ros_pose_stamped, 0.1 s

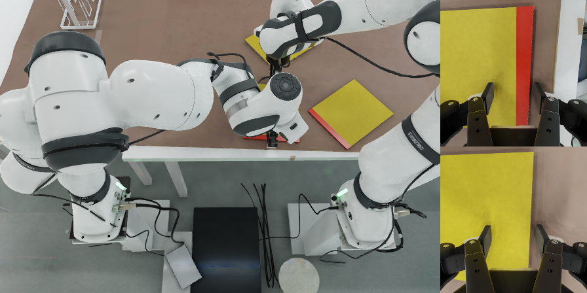R 352 -136 14, -21 3 -98, 97 -6 -21, 55. L 170 -122 13, 18 -2 -98, -98 7 -18, 55. Camera -319 8 926, 43 3 -90, 3 -100 -2
right_pose: {position: {x: 0.3517, y: -0.1355, z: 0.0141}, orientation: {x: -0.726, y: -0.679, z: 0.068, w: 0.084}}
right_gripper: {position: 0.0548}
left_pose: {position: {x: 0.1703, y: -0.1223, z: 0.0131}, orientation: {x: -0.679, y: 0.728, z: -0.069, w: 0.060}}
left_gripper: {position: 0.0552}

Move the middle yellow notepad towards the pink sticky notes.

right_pose: {position: {x: 0.3398, y: -0.1383, z: 0.0031}, orientation: {x: -0.726, y: -0.679, z: 0.075, w: 0.083}}
right_gripper: {position: 0.0554}
left_pose: {position: {x: 0.1829, y: -0.1278, z: -0.0008}, orientation: {x: -0.680, y: 0.725, z: -0.079, w: 0.075}}
left_gripper: {position: 0.0546}
